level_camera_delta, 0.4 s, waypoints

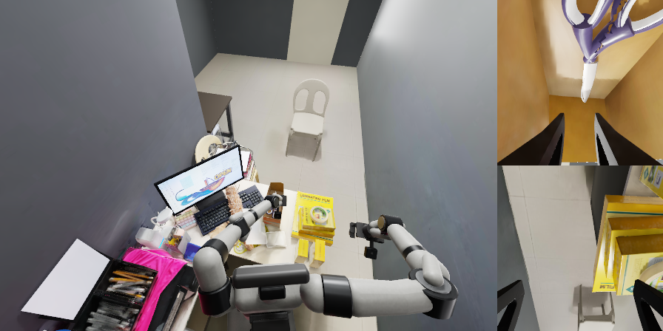R 505 959 351, 4 98 20, -98 0 21, 89. L 158 1151 652, 6 84 54, -100 2 9, 24. Camera 1231, -2 77 63, 100 2 0

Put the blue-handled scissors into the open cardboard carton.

R500500500500500500501 L480412501497500502515
